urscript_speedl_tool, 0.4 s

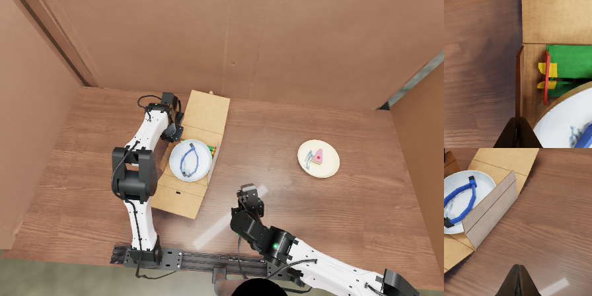R 78 758 197, -20 48 85, 97 1 22, 0. L -196 843 457, -7 99 15, 96 10 -27, 3. Camera 932, 2 90 44, 100 -2 0

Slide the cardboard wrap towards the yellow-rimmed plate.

speedl(in_tool([0.000, -0.001, -0.001, 0.01, 0.00, 0.00]), a=5) # right
rq_move(255) # right
speedl(in_tool([0.043, 0.101, -0.006, 0.05, 0.05, 0.36]), a=5) # left
rq_move(255) # left
